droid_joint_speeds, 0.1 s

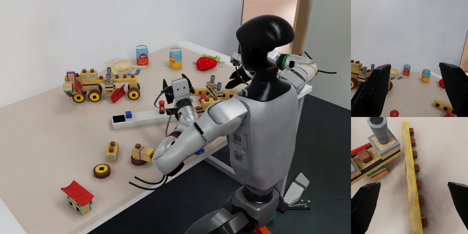R joints -35 -80 30 15 61 26 38, 353 -271 77, 66 39 -64, 52 -85 2, 83. L joints -29 54 -49 -35 -40 -24 41, 305 61 217, 85 -34 40, -43 -89 17, 58. Camera -525 738 754, 65 -54 -54, -64 -77 -1

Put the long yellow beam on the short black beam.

[-0.30, 0.31, 0.18, 0.43, -0.37, -0.11, 0.26, 0.01, 0.00, 0.00, 0.00, 0.00, 0.00, 0.00, 0.00, 0.29]
